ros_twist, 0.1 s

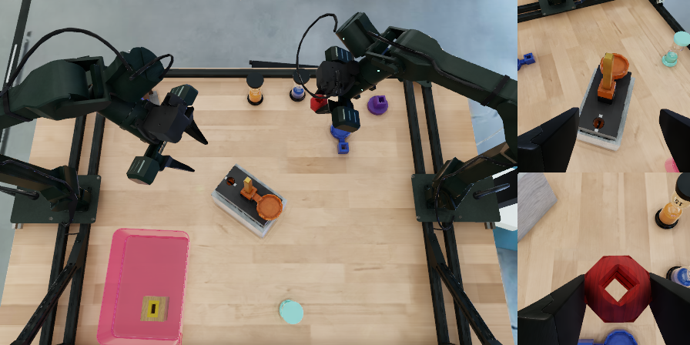R 184 -145 184, -1 56 -83, 100 3 1, 38. L 15 113 300, -27 -66 -70, -93 37 0, 55. Camera -226 -8 932, 31 0 -95, 0 -100 -1

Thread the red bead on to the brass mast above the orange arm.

right_twist: {linear: {x: -0.211, y: 0.259, z: 0.131}, angular: {x: 0.00, y: -0.04, z: 0.18}}
right_gripper: {position: 0.000}
left_twist: {linear: {x: 0.000, y: 0.000, z: 0.000}, angular: {x: 0.00, y: 0.00, z: 0.00}}
left_gripper: {position: 0.055}
